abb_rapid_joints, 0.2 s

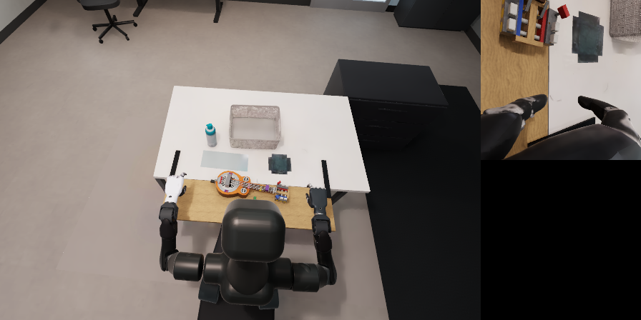R joints -9 -32 -9 -36 -62 9 38, 425 -296 180, 60 25 -76, 78 3 63, 31, tips -16 93 168, -16 147 178, -33 104 137, -39 104 115, -53 104 115. L joints -9 28 19 -30 56 2 -37, 419 341 179, 51 -42 -75, 82 -2 57, 56, tips 41 99 150, 42 175 146, 50 116 106, 63 116 91, 86 113 82. Camera -88 29 1286, 52 3 -86, 8 -100 2
T_ROB_R: MoveAbsJ [-8.7,-32.4,-9.2,-35.8,-61.5,9.0,38.1], vmax, fine, tool0;
T_ROB_R: g_MoveTo 30.8;
T_ROB_R: Set_thumb [-15.9,92.9,167.7];
T_ROB_R: Set_index [-15.9,147.2,177.8];
T_ROB_R: Set_middle [-33.4,104.4,136.7];
T_ROB_R: Set_ring [-38.9,104.2,115.3];
T_ROB_R: Set_little [-53.5,103.9,114.7];
T_ROB_L: MoveAbsJ [-9.1,28.2,19.4,-30.2,55.7,2.1,-37.3], vmax, fine, tool0;
T_ROB_L: g_MoveTo 55.5;
T_ROB_L: Set_thumb [41.4,98.7,150.2];
T_ROB_L: Set_index [42.3,175.1,145.6];
T_ROB_L: Set_middle [49.9,116.3,106.3];
T_ROB_L: Set_ring [62.6,115.7,91.1];
T_ROB_L: Set_little [85.6,113.3,82.0];

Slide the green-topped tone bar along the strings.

T_ROB_R: MoveAbsJ [-8.0,-30.3,-14.1,-33.3,-58.9,5.7,36.7], vmax, fine, tool0;
T_ROB_R: g_MoveTo 37.1;
T_ROB_R: Set_thumb [-15.8,93.4,167.5];
T_ROB_R: Set_index [-15.8,146.4,177.7];
T_ROB_L: g_MoveTo 59.7;
T_ROB_L: Set_thumb [41.4,98.8,150.2];
T_ROB_L: Set_index [42.2,174.6,145.6];
